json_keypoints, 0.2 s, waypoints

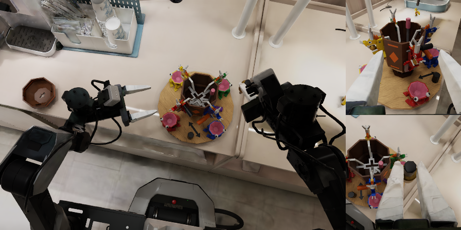R 444 -111 334, 73 41 -55, 59 -79 19, 14. L 399 133 229, 41 -91 -9, -91 -41 0, 69. Camera 164 24 935, 27 5 -96, 17 -99 0
{"right": {"points": [356.8, -160.6, 399.8, 434.3, -97.9, 330.9, 454.4, -124.9, 337.4]}, "left": {"points": [350.0, 242.4, 239.4, 358.4, 115.1, 229.0, 439.7, 151.7, 229.1]}}

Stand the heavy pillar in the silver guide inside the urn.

{"right": {"points": [330.3, -89.2, 422.7, 426.1, -38.5, 370.2, 434.9, -56.2, 372.9]}, "left": {"points": [350.7, 242.4, 237.4, 358.6, 114.9, 227.0, 440.8, 151.9, 226.5]}}
